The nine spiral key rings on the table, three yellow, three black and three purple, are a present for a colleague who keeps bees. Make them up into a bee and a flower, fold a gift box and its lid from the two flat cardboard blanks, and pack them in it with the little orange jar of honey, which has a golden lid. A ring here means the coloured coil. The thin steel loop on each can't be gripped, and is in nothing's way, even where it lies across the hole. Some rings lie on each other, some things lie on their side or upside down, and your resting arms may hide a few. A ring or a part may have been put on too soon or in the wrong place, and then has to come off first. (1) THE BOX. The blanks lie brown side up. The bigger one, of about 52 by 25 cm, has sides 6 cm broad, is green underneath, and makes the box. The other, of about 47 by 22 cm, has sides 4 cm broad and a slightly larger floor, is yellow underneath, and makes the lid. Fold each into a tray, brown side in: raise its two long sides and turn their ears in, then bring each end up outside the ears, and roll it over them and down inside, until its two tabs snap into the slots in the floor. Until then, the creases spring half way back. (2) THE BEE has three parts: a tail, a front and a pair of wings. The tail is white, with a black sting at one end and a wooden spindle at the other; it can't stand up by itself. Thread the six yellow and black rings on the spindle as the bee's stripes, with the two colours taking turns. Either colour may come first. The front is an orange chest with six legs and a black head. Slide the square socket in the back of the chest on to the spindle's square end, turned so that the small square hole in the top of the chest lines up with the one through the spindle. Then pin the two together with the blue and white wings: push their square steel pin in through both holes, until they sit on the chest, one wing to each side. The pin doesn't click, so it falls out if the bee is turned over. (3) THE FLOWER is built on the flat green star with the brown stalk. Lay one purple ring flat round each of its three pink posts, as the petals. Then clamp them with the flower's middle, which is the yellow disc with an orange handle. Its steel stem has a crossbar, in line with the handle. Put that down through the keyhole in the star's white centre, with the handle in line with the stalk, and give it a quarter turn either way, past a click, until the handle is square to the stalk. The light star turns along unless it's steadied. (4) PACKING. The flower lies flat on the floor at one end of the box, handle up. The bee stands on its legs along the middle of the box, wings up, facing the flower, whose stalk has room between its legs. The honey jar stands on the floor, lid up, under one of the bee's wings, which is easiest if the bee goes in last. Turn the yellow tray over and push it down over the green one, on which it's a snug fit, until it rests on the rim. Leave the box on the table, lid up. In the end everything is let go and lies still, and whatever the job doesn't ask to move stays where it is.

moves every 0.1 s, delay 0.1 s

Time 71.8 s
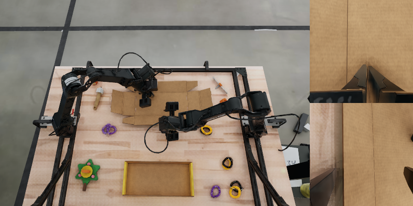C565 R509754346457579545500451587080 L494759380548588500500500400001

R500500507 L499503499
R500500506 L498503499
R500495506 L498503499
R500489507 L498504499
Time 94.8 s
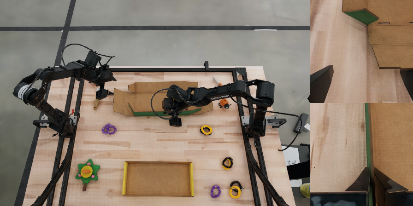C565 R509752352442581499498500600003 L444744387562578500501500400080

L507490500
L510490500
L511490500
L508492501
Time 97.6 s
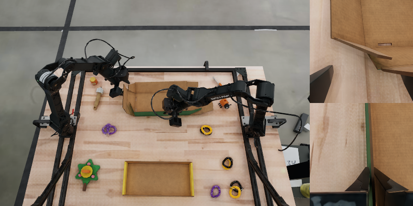C565 R509752352442581499498500600003 L461752387554582480492482402080

L507498500496504505500
L507498500496504506500
L510497499496506507500
L512497499496508508500
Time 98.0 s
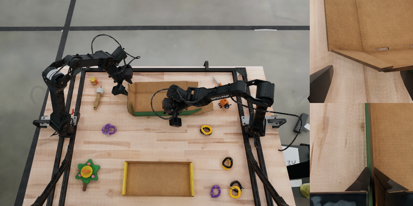C565 R509752352442581499498500600003 L464751387546584472487475404080

L510498499497506507500
L509497500497505506500
L510498499497506506500
L511497498497506506500
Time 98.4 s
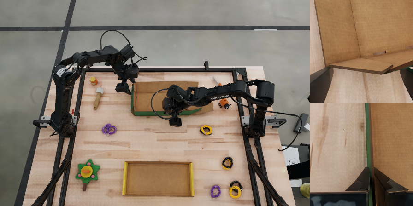C565 R509752353442581499500501600003 L467751388534587465483469406080

L508498498498505504500
L506498495
L504498492500501498500
L504498491500501496500
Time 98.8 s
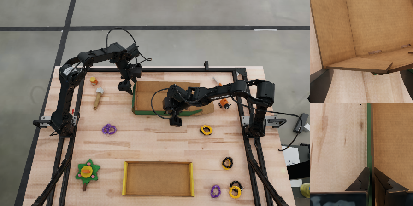C565 R509753353442582499500501600003 L468750386529588463481467407080

L503498492500500497500
L504498492
L504498493500500498500
L504498494
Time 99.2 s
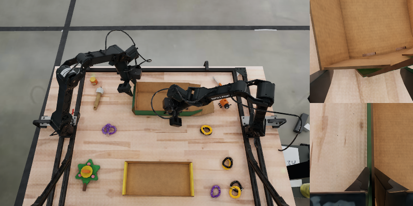C565 R509753353442582499500501600003 L468750384532588463481468407080

L503499494500501497500
L503498493
L503498493
L504498493499500498500
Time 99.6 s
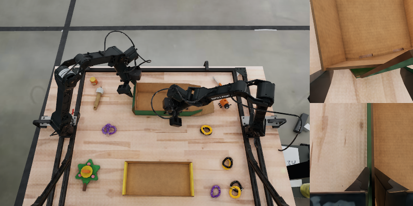C565 R509753353442582499500501600003 L469750382534587463480469407080

L502499493
L501499494500500498500
L501499494
L501499494500500498500
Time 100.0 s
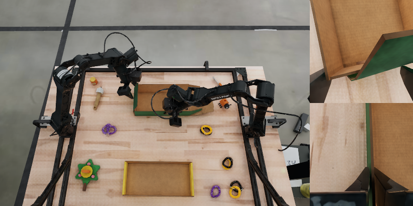C565 R509753352442581499499501600003 L469749380536586463479469407080

L501499496
L501499498
hold
hold
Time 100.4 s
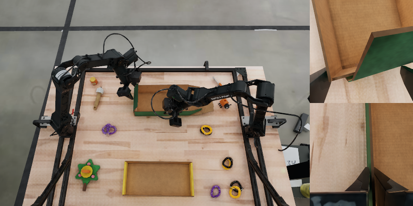C565 R509753352442581499499501600003 L470749379537586464479470407080

hold
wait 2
L501500494500499499500
L501498488500499497500
L501498487500499497500
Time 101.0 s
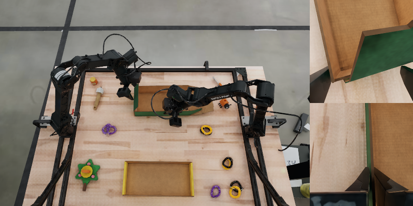C565 R509753352442581499499501600003 L470749377538585464479470407080

L500493494496498499500
L499488499491496501500
L501489501492497501500
L506495501497500503500
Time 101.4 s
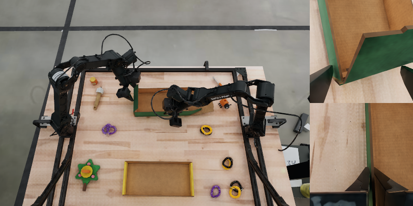C565 R509753352442581498498501600003 L470745375540581458482462409080

L510499501501501504500
L513498500502502504500
L513501500501502505500
L513504501501502507500
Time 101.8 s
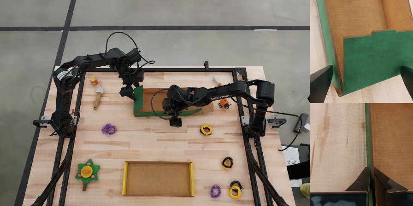C565 R509753352442581498498501600003 L475744375535584458482462409080

L513506501502502507500
L510504501502502505500
L505507502506500507500
L501511503509499509500
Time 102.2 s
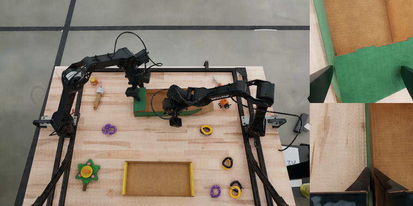C565 R509753352442581498498501600003 L479746375527588460483464408080

L498508505508493507500
L495504507505487504500
L492504508503484504500
L492503509503483504500
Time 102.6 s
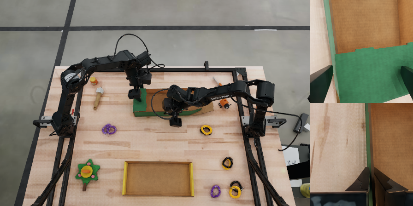C565 R509753352442581498498501600003 L478746376526592470498469405080

L492503510504483504500
L492503510504483504500
L492503506502483504500
L493501501500482504500
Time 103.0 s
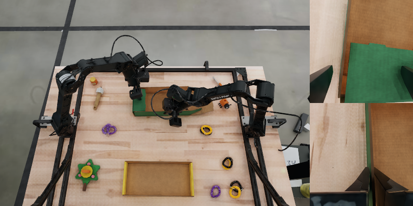C565 R509753352442581499499501600003 L475748379526595480521474406081

L494500498499481503500
L494500498499481503500
L494500497499482503495
L495501497499482503495
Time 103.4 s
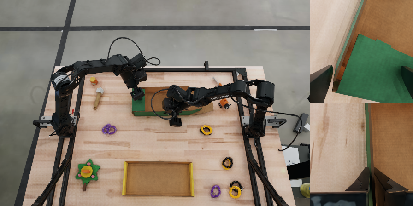C565 R509753352442581499499501600003 L474747378526595485545474415079

L495501498500482503495
L494501497499481504500
L494501496499481504500
L493501495498482503500
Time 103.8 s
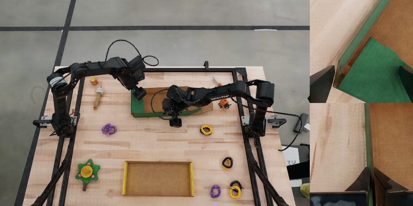C565 R509753351442581497497501600003 L472747377525596492566477429076

L494501495498482503500
L493501495498482503500
L498500494498482503489
L500500495498482502489
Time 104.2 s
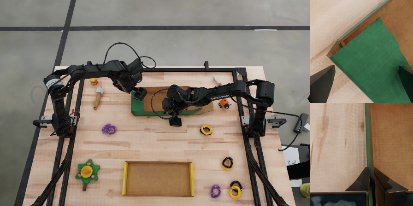C565 R509753353442581499499500600003 L470747374523597494582477448072

L502500496499483502486
L502500495498483502491
L502500494498483502487
L502500495498482502491
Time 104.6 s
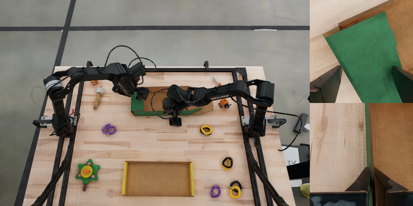C565 R509753353442581499499500600003 L472747371522598497593478469055

L502500494498482502488
L501500495498482502492
L502500495498483502487
L502499495498483502491
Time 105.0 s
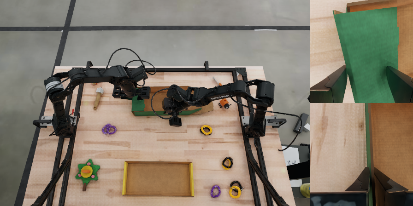C565 R509753353442581499499500600003 L472747368519598499598481493042

L501504497499489505487
L499508500500496507491
L498509502500500508494
L498508502500500507500
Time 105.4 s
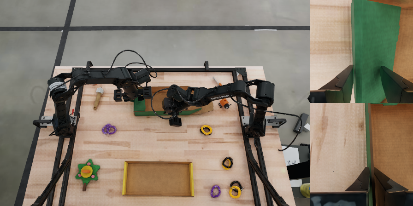C565 R509753353442581499499500600003 L473749367512599499599488502030

L498508501501500507500
L499507501501500506500
L499505502501500504489
L498505502500499502489
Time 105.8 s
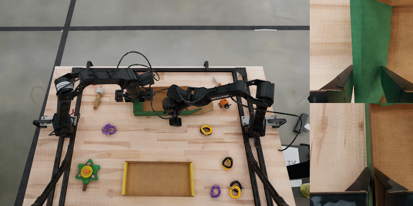C565 R509753353442581499499500600003 L472751367504600499600496502027

L497505502500499502492
L497506502
L498506502
L497506501501500502500
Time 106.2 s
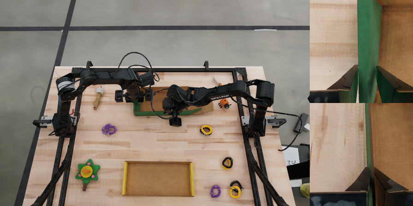C565 R509753353442581499499500600003 L471753367502600499600498502020

L497505502
L498505502
L497506502
L497506502
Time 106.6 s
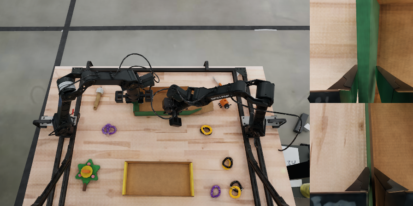C565 R509753353442581499499500600003 L471755367502600500600498502019

L497505502
L497503502500500501480
L498502502500500501480
L500501502501500500489
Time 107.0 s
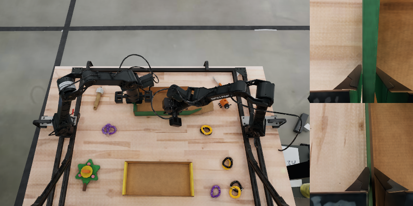C565 R509753353442581499499500600003 L470756367501600499600499502008

L500501502501499500492
L499501502500499500492
L500500502500500500492
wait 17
R500501501500500499514
R499500500500500500514
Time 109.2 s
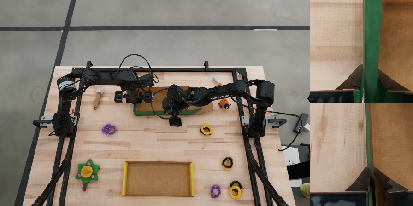C565 R509753353442582499499500600004 L470756367501600499600499502008

R499500500500500500511
R499498500
hold
hold
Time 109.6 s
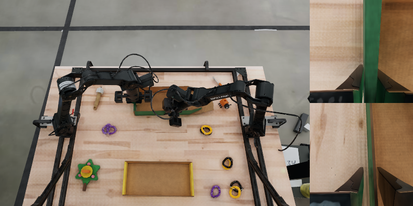C565 R509753353443582499499500600015 L470756367501600499600499502008

hold
R505493500500500498500
R511488499499500495500
R513484498500500494500
R513484499500500494500
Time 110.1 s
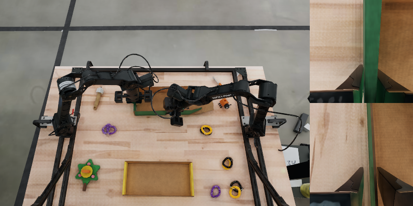C565 R513749352447585499500501600015 L470756367501600499600499502008

R513484499500499495500
R513484498500499494500
R523490497501499492494
R533497495501500489494
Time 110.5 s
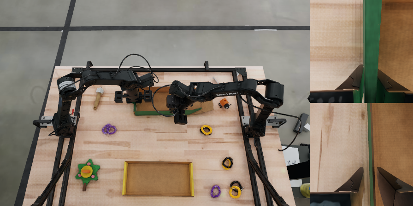C565 R519743352455589499499501600013 L470756367501600499600499502008

R533501496500500489500
R533502495500500489500
R535501494500500489500
R532501495500500489500
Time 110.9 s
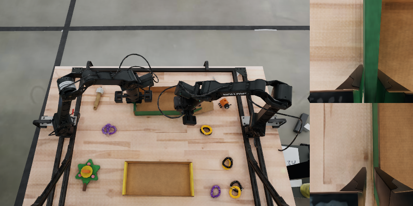C565 R533744350469595499499501600009 L470756367501600499600499502008

R530508498500500492500
R530514500501500494500
R533518501501500493500
R533518501500499493500
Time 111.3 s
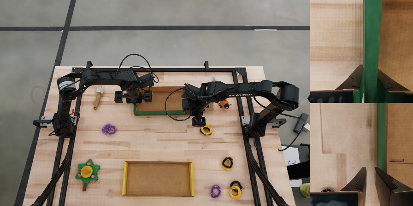C565 R545748349479598500499500600009 L470756367501600499600499502008

R520510516500500496500
R508503530
R500499525
R492500517
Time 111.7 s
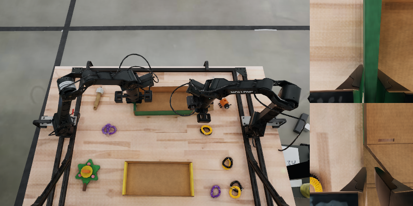C565 R550750358483599500499500600009 L470756367501600499600499502008

R484500516
R497499524
R514499529
R521500529
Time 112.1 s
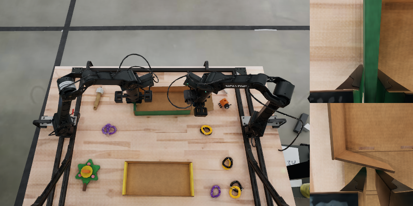C565 R550750366483599500499500600009 L470756367501600499600499502008

R521499529
R521499530
R521499529
R511499531
